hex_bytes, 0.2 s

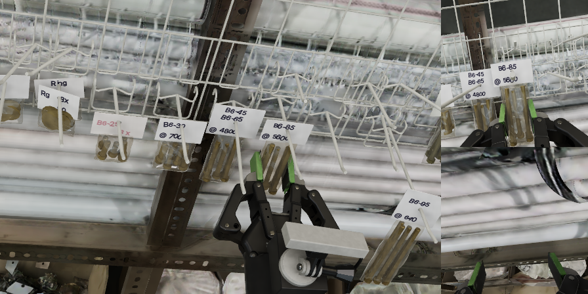R 643 775 712, -12 57 81, 99 2 14, 88. L 219 619 618, -11 -24 96, 99 0 11, 31. Camera 1454, 18 69 70, 97 -25 0

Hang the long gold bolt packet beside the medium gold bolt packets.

8008008008008008000007F28068008008008007C0
